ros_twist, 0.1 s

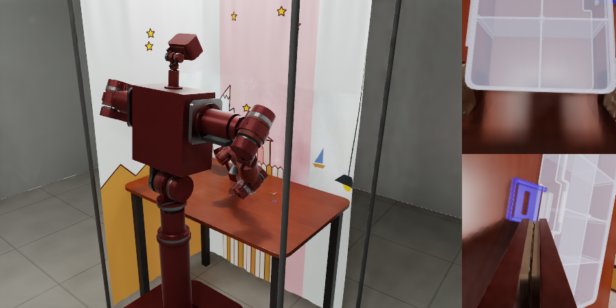R 505 62 29, 58 31 -76, 78 8 63, 0. L 563 151 23, -2 -54 -84, -100 8 -3, 64. Camera -1024 -1142 861, 72 60 -34, 64 -77 0

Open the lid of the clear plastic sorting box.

right_twist: {linear: {x: 0.007, y: 0.002, z: 0.038}, angular: {x: 0.00, y: 0.00, z: 0.00}}
right_gripper: {position: 0.000}
left_twist: {linear: {x: 0.004, y: -0.002, z: 0.004}, angular: {x: 0.00, y: 0.00, z: 0.00}}
left_gripper: {position: 0.052}
